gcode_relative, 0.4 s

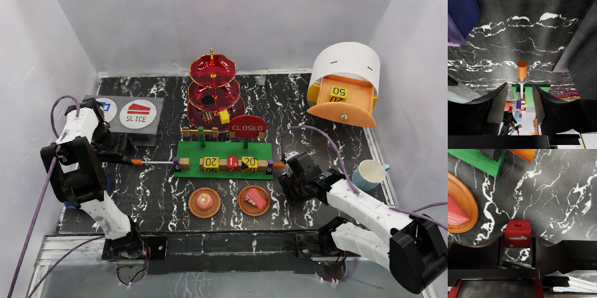R 159 -216 26, 37 15 -92, 38 -93 0, 42. L 294 344 81, -1 -11 -99, 100 -4 -1, 45. Camera -189 3 940, 51 1 -86, -1 -100 -2

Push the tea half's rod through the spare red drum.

T1 G91 G1 X1.1 Y2.8 Z35.9 A-0.1 B0.2 C1.0 S30.5
T2 G91 G1 X0.0 Y0.0 Z0.0 A0.0 B0.0 C0.0 S44.0
